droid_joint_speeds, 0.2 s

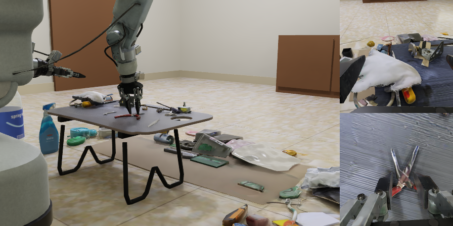R joints 43 68 -109 103 147 -13 35, 464 -70 13, 25 9 -97, 34 -94 0, 30. L joints 101 -75 -34 -128 -13 13 0, 428 219 133, 96 -13 -24, -13 -99 0, 101. Camera -505 -1156 295, 72 67 -19, 68 -73 0

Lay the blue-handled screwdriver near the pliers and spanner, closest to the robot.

[0.00, 0.00, 0.00, -0.01, 0.00, -0.01, 0.01, 0.65, 0.00, 0.00, 0.00, 0.00, 0.00, 0.00, 0.00, 0.00]
